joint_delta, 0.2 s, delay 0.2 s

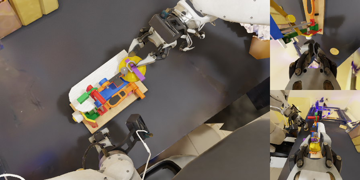R joints 21 -40 -40 -81 -40 -54 -45, 438 -110 290, -6 98 -20, 100 8 6, 29. L joints -26 -75 43 -130 35 39 -64, 346 75 147, 62 -4 -78, -78 1 -63, 0. Camera 208 46 1001, 22 -15 -96, -56 -83 0

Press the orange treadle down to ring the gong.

R500500500500500500500499 L519343524597536423473500
